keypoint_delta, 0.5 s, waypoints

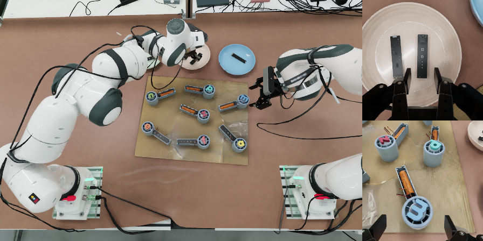R 305 950 454, -61 79 7, 11 0 99, 88. L 38 978 711, 22 93 29, 77 1 -64, 40. Camera 1037, -3 94 34, 100 3 0

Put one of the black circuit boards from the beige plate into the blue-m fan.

R501496500498499495500499504 L501513507500497502509499498
